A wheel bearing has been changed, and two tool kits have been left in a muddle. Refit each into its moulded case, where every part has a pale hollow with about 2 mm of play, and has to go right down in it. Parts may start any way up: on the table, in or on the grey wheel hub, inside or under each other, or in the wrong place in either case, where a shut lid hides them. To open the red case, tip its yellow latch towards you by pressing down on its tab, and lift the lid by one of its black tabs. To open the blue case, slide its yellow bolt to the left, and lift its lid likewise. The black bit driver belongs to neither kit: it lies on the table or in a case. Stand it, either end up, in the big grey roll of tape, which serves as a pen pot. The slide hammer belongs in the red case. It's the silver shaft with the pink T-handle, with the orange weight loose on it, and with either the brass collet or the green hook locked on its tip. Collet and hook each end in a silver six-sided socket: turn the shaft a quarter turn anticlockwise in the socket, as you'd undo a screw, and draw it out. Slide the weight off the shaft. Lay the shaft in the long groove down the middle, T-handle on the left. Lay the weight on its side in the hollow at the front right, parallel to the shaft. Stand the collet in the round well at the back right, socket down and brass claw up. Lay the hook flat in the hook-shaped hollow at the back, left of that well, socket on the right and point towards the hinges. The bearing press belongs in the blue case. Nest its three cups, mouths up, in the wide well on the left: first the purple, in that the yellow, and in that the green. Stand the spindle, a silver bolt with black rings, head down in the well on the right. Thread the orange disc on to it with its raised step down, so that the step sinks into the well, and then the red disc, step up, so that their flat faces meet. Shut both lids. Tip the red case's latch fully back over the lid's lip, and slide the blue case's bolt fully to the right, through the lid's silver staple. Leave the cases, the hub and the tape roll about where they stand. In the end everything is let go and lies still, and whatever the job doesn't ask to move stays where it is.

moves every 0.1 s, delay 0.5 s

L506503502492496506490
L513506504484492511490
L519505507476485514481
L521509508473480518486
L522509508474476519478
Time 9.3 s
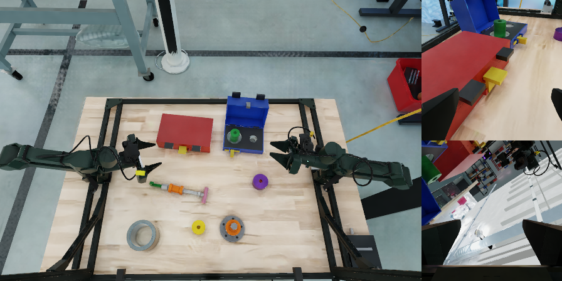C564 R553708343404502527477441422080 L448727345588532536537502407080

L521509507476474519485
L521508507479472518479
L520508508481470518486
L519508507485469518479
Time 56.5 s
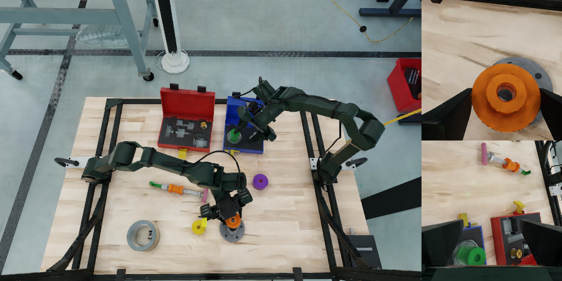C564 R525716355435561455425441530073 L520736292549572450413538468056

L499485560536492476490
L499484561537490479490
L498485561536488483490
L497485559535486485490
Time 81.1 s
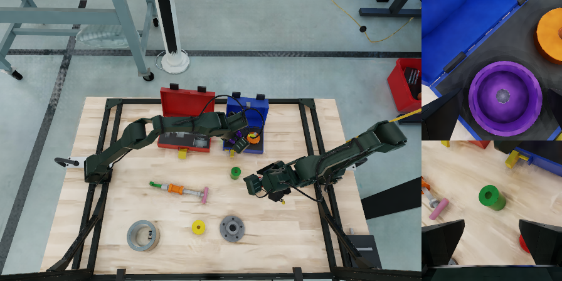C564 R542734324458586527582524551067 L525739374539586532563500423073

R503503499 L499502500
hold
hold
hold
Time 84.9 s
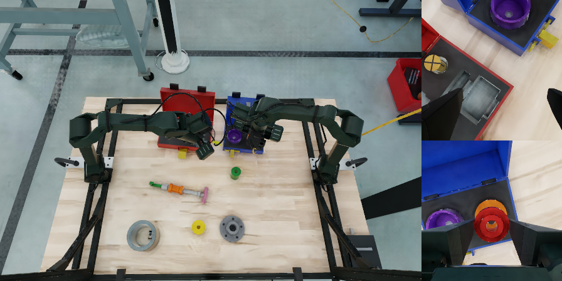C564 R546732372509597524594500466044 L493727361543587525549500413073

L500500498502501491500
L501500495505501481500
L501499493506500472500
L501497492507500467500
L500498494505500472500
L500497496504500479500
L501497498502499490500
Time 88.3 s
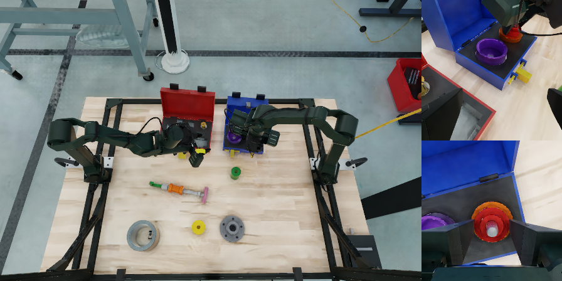C564 R546742372509597524594500465044 L494726357580550533545486412073

L496509439466503518500
R502489499 L495508434464501523500
R502478500 L495510433466499526500
R496471495503501503500 L494509434469495529500
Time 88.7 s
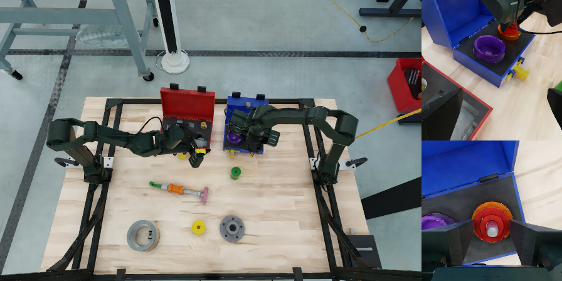C564 R546742373509596525594501465055 L494728350577560522543476413073

R492471489506501507500 L494509433471493532500
R481475477511502516511 L493508434475490535500
R473479468515504523511 L493508434477488537500
R477487472511504521509 L493507437482487537500
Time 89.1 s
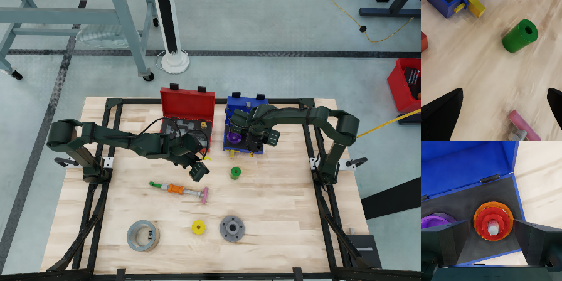C564 R546736372508596525594501465055 L492731324554583488556454431073

R485491481506502515500 L493507439486486538500
R495496492503501507500 L495504455491489529496
R499499497 L496502469495492521500
L499501487498496510500
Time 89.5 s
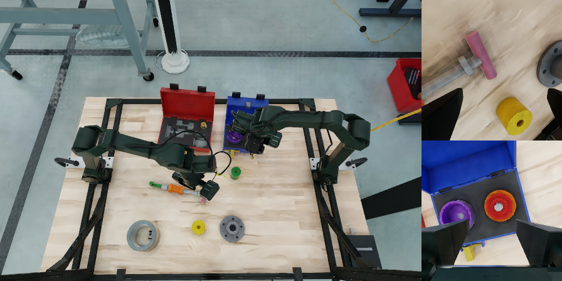C564 R538727363488591540589528464066 L490734297514592462585469457073

L500500495500499503500
hold
hold
hold
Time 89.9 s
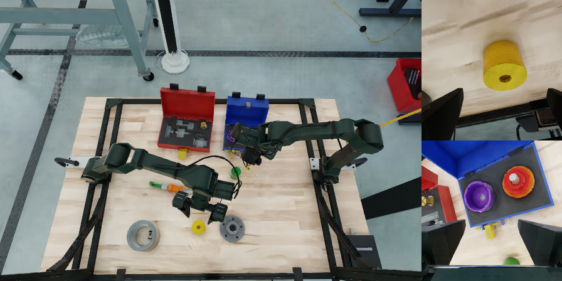C564 R535725360480587544585538464068 L488736281489587453596497471070

hold
L500507498
L499515497
L500519496
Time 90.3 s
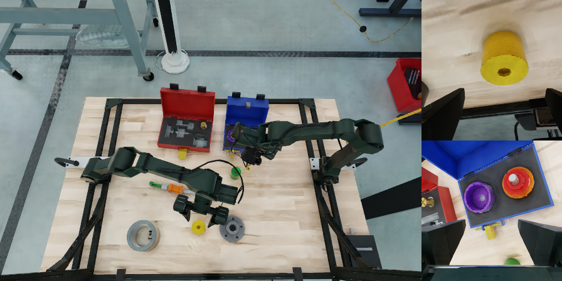C564 R535725360480587544585538464068 L488736280486587452596500472070

L500519495
L499517495
L499515496
L499509498499500500460
L500503499499499500460
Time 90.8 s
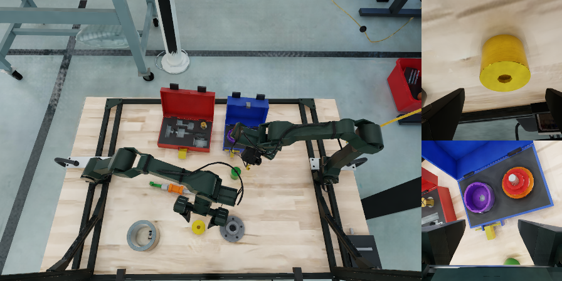C564 R535725360480587544585538464068 L488741279486587453596500472070

L500500499500499500460
L500500500500500500460
L500499500500500500460
L500499500500500500460
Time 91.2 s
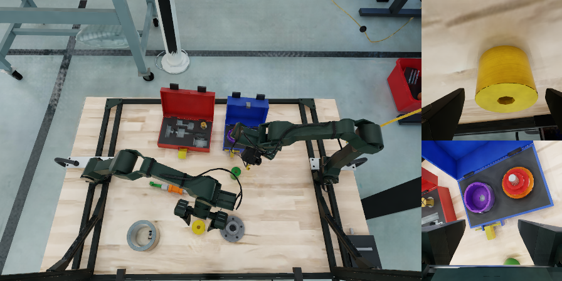C564 R535725360480587544585538464068 L487747278486587452596500472058

hold
L501491500
L500482501
R491497493501501507500 L498476516497504486490
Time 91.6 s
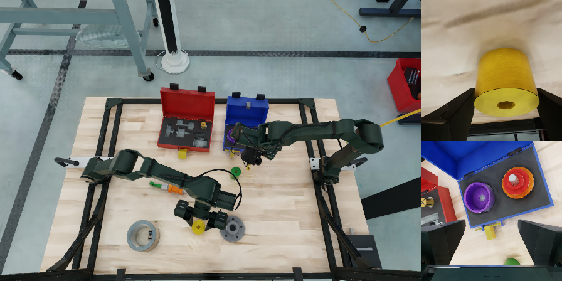C564 R535725360480587544585538464068 L487747278486587452596500473051

R482493486503502514500 L496475531494508474490
R469487475504503525500 L496474544495512462490
R462483469504504533500 L495471549497514457490
R458481464501505537500 L493471551503514455490
R457480464498505538500 L493471550507512455490
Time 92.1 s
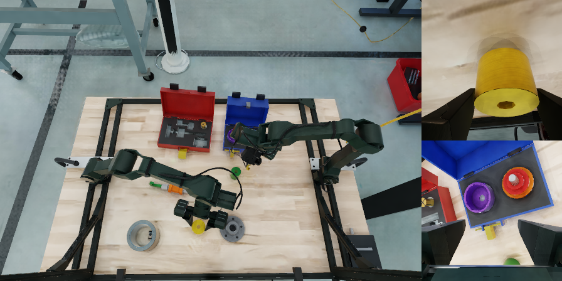C564 R533725358476586546583543464068 L487740281494587450595489470051

R457479463494505539500 L492470550513511456490
R457481463491504539500 L493470551516510457490
R460482465489503537500 L493470550521508458490
R463483468487502534500 L492470549524507459490
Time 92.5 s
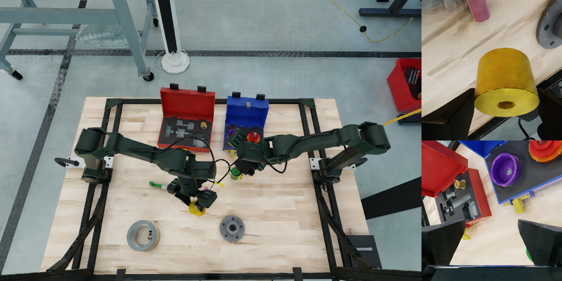C564 R518718345444565551554576462068 L484729301534578447566440454051

R474487477490501524500 L494477537521504470490
R482492485492500516500 L496483527516502479490
R491497493496500507500 L498492512508501490490
R497500497 L499497504503500497490
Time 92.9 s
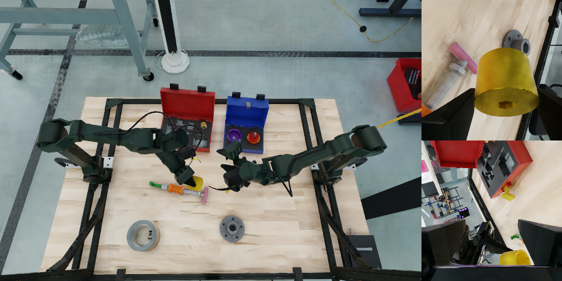C564 R503712332422538549512587452068 L482718319565562455524428435051

hold
hold
hold
hold
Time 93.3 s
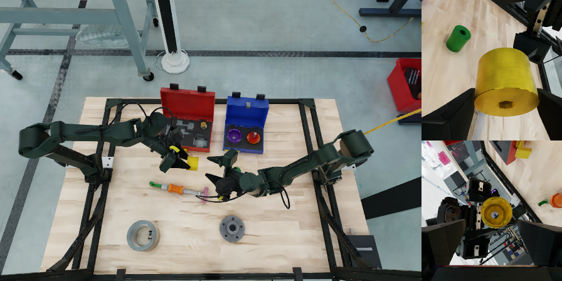C564 R494708325415523547490581442068 L480711330581547465498442418051

hold
hold
R494502504501500501500
R487504508
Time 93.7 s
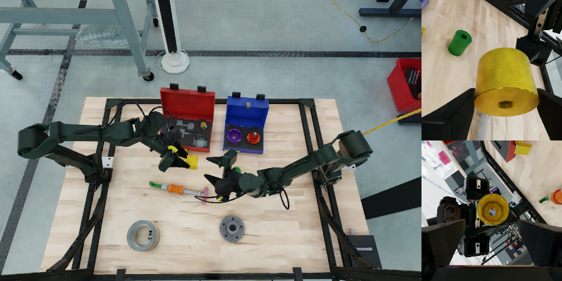C564 R494709326415523547490581442068 L480711330581548465499442419051

R482504510
R481504510
R483503509
R485502508
R491501504500499501460
R497500501500500501460
R500500499500500500460
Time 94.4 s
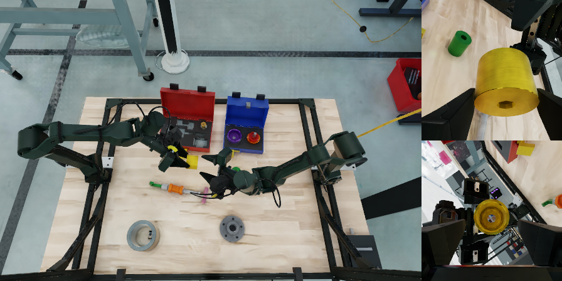C564 R488711329415523547490581442068 L480711330581548465499442419051

R500500499500500500460
R500499500500500500460
R500500500500500500460
hold
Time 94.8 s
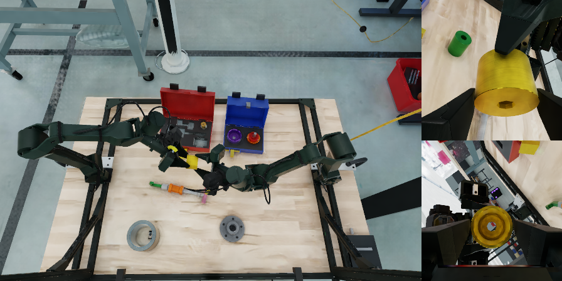C564 R484712331414522547489581442051 L480711330581548465499442419051

hold
L500501500500500500517
L499501500500500500517
L499500500500500500515
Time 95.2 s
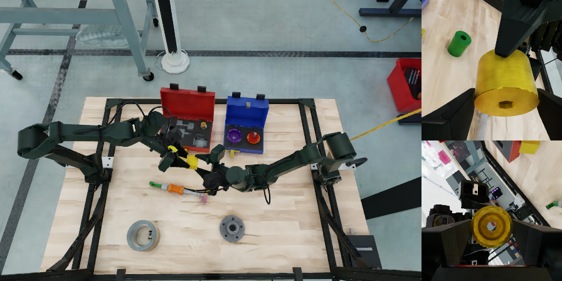C564 R484711331414522547489581442051 L480711330581547465499442419051

hold
R508500499502500497490 L490496504
R517500498503500494490 L481491509
R524506513508501480490 L479490510498491495500
R527513529513502468490 L482490508497481489500
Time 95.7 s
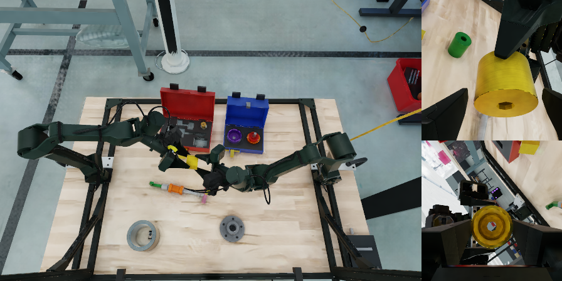C564 R485712331414522547489581442051 L480711330581547465498442419066

R530516538514502461490 L491494506491475482500
R530517538512501460490 L497497504487475478500
R530515538509500459490 L499499501486482482500
R531517538507499459490 L499499501488489487500
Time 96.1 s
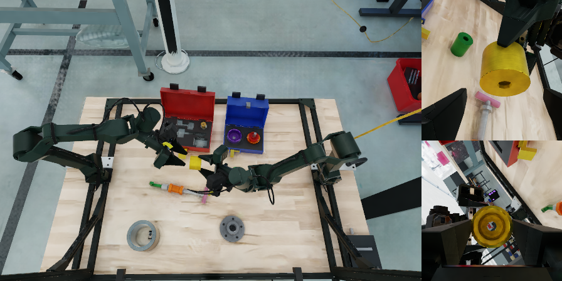C564 R490712332417528548498584446051 L474707333583545467499442419066

R531517538503497458490 L499499500495495493500
R532517538500497459490 L499501500499498498500
R532516537497497460490
R532516537494498460490
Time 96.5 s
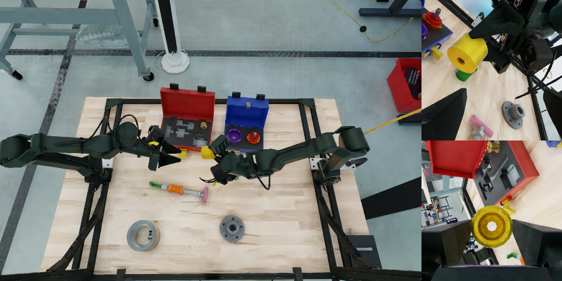C564 R504720350448563558552577462051 L473705335598516494508428431066

R528514533492498465490
R525513529491498469490
R514515517494498482490
R506516507497499493490
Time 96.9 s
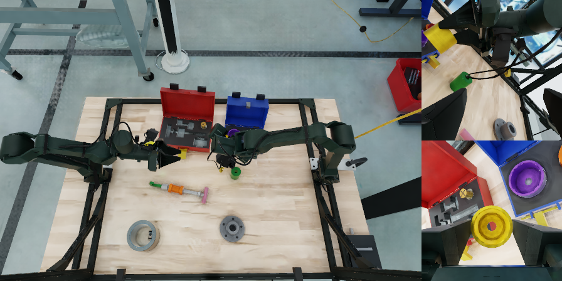C564 R516725363483581556584542465051 L472705335599513497507426433066

R500510501
R499504500
hold
hold
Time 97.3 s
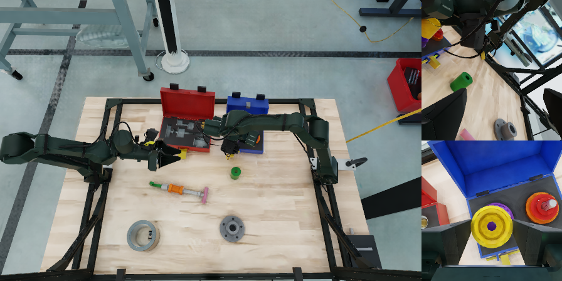C564 R526732375518586547594500465051 L472705335599513497507426433066

R500499501
R501499502500500499490
R501501501
R500503500
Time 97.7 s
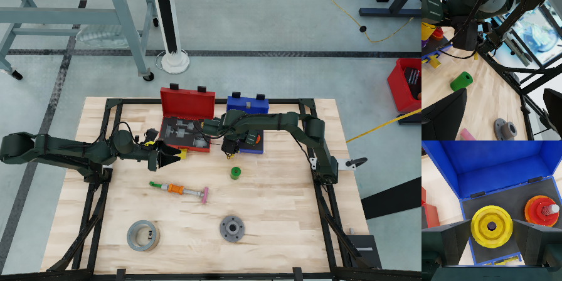C564 R525734375517587547594500465051 L472705335599513497507426433066

R499505500
R500505501
R500507500
R500510500
R500512500
R500512501
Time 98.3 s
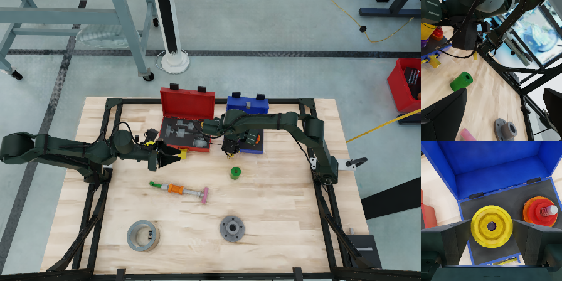C564 R526735375518587547594499465051 L472705335599513497507426433066

R500507500
hold
hold
hold
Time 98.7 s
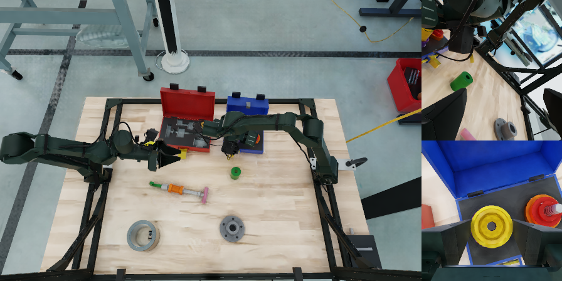C564 R526738375518587547594499465051 L472705335599513497507426433066

R500499500500500500514
R500499500500500500513
R500499500500500500511
hold
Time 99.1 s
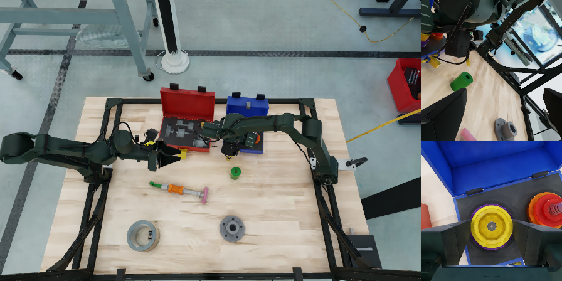C564 R526740375518587547594499465051 L472705335599513497507426433066

R500488500 L508502505500498498500
R500476500 L516502510500495496500
R500473490500495501500 L527502517500491493495
R500477480500489500500 L535503523500488491495
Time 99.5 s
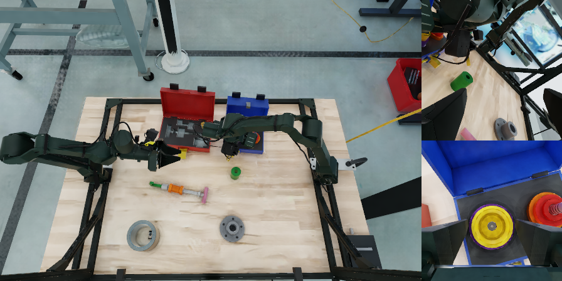C564 R526740375518587547594499465062 L472705335599513497508426433066

R500491460500478500500 L536503524500488490494
R499501445500470500500 L534503522499489491500
R498506438500465500500 L525503515499492493500
R498505437500464500500 L516502510499495496500
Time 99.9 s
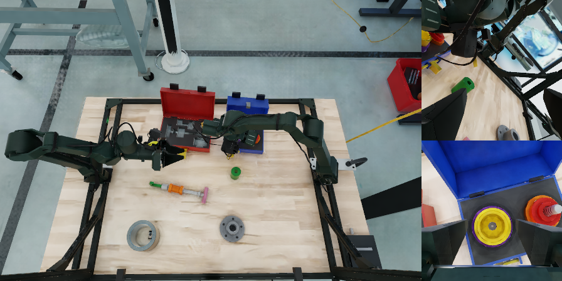C564 R526733375517587547594499466062 L478707338600509503509426433065

R499505440501467500500 L507500505500498498500
R499504443501469501500 L502499502
R499502460501478501495
R500502474501486500495
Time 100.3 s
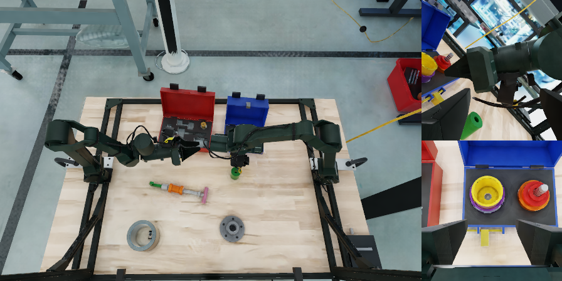C564 R526731352496587549599499510062 L492709347598496519510425435060

R500500489500494500500
R500500496
hold
hold
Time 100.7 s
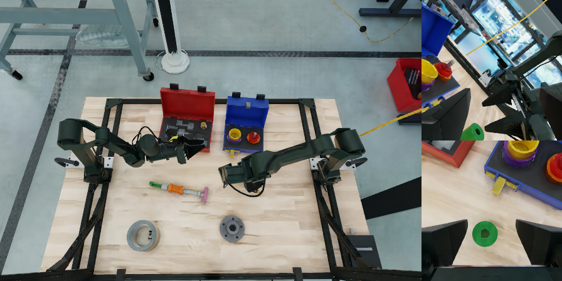C564 R525733333478587545589500545061 L493709348598496519510425435060

hold
hold
R499507501
R497514503
